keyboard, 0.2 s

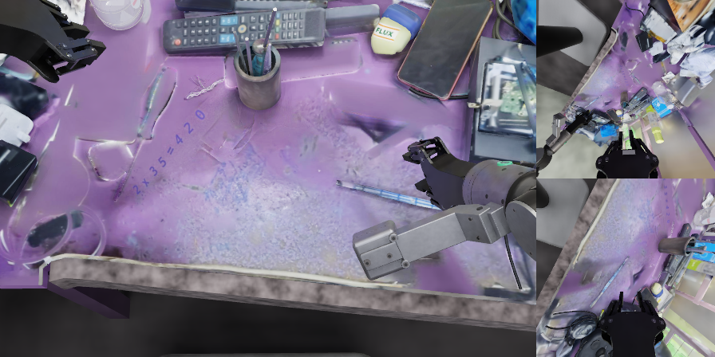R 185 739 243, -21 88 43, -41 -48 77, 31. L -152 508 282, 41 86 30, -60 1 80, 15. Camera 851, 1 95 30, 100 -1 0

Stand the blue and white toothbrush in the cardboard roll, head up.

R> d13 f8 s5 k6 e6 j1 L> x1
